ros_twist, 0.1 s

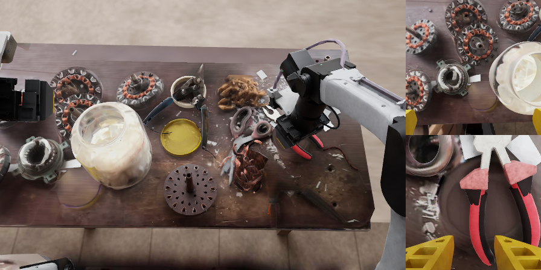R 360 -172 41, 0 1 -100, 53 -85 -1, 33. L 276 358 312, 47 2 -88, 0 -100 -2, 94. Camera -33 31 808, 46 2 -89, 3 -100 -1

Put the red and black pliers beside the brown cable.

right_twist: {linear: {x: 0.006, y: 0.000, z: -0.020}, angular: {x: 0.01, y: -0.03, z: 0.02}}
right_gripper: {position: 0.032}
left_twist: {linear: {x: 0.000, y: 0.000, z: 0.000}, angular: {x: 0.00, y: 0.00, z: 0.00}}
left_gripper: {position: 0.094}
